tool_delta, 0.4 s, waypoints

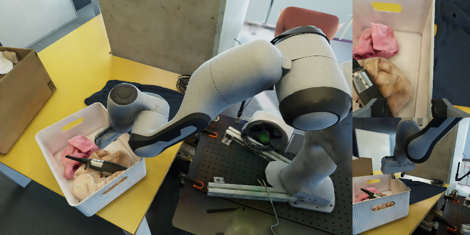R -208 642 469, -26 94 23, 67 0 74, 46. Camera 841, 0 76 65, 100 0 0

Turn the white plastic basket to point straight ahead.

R478528500495499513501
